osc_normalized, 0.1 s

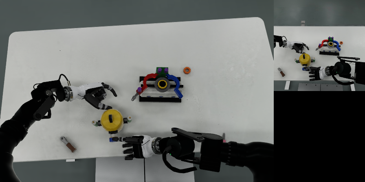R 254 108 79, 38 92 -1, 0 0 -100, 29, tips -42 125 188, -45 173 205, -49 122 152, -69 128 142, -89 134 133. L 399 118 69, -34 -92 -18, 87 -23 -44, 58, tips 37 85 198, 40 174 210, 44 111 155, 65 115 148, 87 119 142. Camera 158 27 959, 30 0 -95, 0 -100 0

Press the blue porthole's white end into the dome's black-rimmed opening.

[0.011, 0.000, -0.002, 0.000, 0.000, 0.000, 1.00, 0.000, 0.000, 0.000, 0.000, 0.000, 0.000, 0.000, 0.000, 0.000, 0.000, 0.000, 0.000, 0.000, 0.000, 0.000, 0.000, 0.000, 0.000, 0.000, 0.000, 0.000, -0.23, 0.000, 0.000, 0.000, 0.000, 0.000, 0.000, 0.000, 0.000, 0.000, 0.000, 0.000, 0.000, 0.000, 0.000, 0.000]
